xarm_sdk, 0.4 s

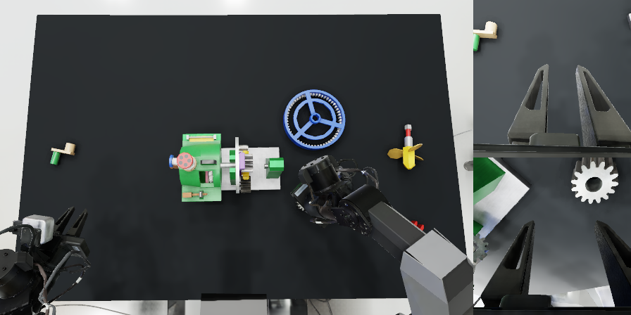R 322 -153 76, 5 22 -97, -71 -68 -19, 49. L 297 340 191, 78 -12 -61, -15 -99 0, 21. Camera 325 3 853, 14 0 -99, 0 -100 0
right.set_servo_cartesian([321.9, -152.9, 76.3, -169.2, 7.1, -45.2])
right.set_gripper_position(447)
left.set_servo_cartesian([297.2, 339.6, 190.5, 179.7, -52.0, -8.6])
left.set_gripper_position(195)

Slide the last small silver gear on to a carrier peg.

right.set_servo_cartesian([322.0, -172.6, 59.6, -176.5, 8.0, -40.9])
right.set_gripper_position(439)
left.set_servo_cartesian([297.3, 339.5, 190.6, 179.6, -52.1, -8.6])
